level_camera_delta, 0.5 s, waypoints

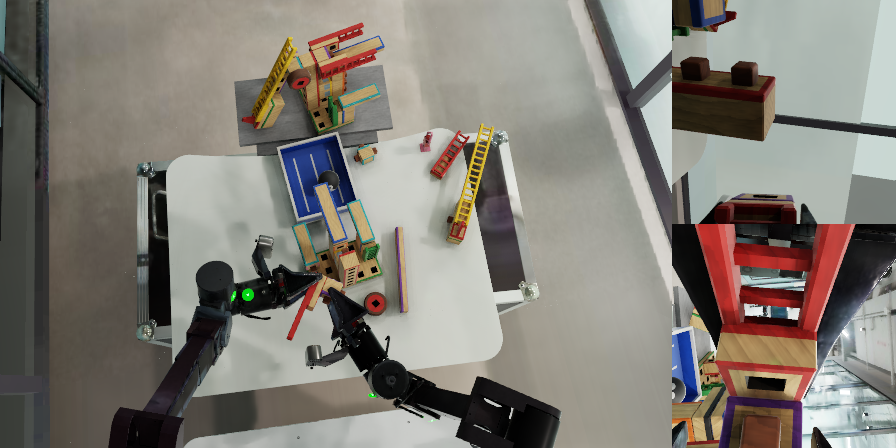R -6 987 157, -53 0 85, 14 -99 8, 53. L -36 979 185, 94 17 28, 16 -98 9, 31. Camera 1200, 0 96 29, 100 0 0

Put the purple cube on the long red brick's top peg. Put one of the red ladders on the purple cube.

R531499468497502501501 L500501500499500500484
